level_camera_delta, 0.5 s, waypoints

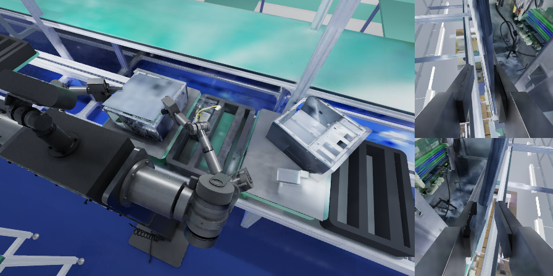R -247 833 759, -58 22 78, -23 -97 10, 16. L -518 837 860, 97 14 18, -15 99 5, 16. Camera 1130, 0 85 53, 100 0 0

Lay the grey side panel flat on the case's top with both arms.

R517495491493500479518 L485491506510501522518
